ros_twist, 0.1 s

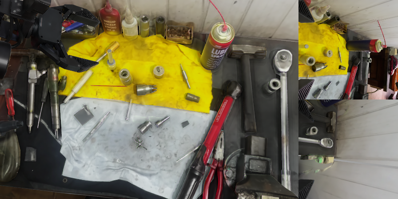R 487 -333 199, 79 21 -58, 27 -96 2, 103. L 473 207 149, 26 -77 -58, -94 -33 1, 103. Camera 173 -10 848, 28 9 -95, 31 -95 0

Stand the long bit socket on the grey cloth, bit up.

right_twist: {linear: {x: 0.000, y: 0.000, z: 0.000}, angular: {x: 0.00, y: 0.00, z: 0.00}}
right_gripper: {position: 0.103}
left_twist: {linear: {x: 0.029, y: -0.029, z: -0.028}, angular: {x: 0.31, y: 0.06, z: -0.28}}
left_gripper: {position: 0.103}
